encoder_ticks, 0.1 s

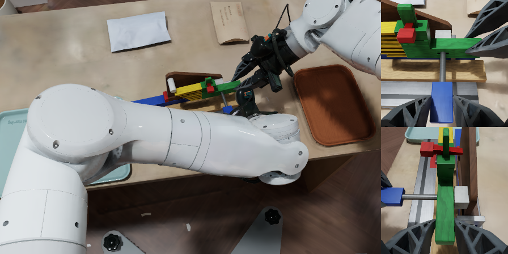R joints -6 -61 -31 -39 66 -17 71, 522 -134 119, -8 70 -71, 99 11 0, 18. L joints 6 -93 22 -89 -135 -23 81, 439 -99 120, 67 8 -74, 12 -99 0, 21. Camera 87 43 824, 43 -6 -90, -14 -99 0
1983,1356,1699,1599,2794,1855,2861,18,2117,986,2303,1035,512,1791,2965,21

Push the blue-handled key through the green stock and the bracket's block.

1981,1355,1700,1600,2794,1856,2860,0,2100,981,2321,1046,482,1787,2941,0
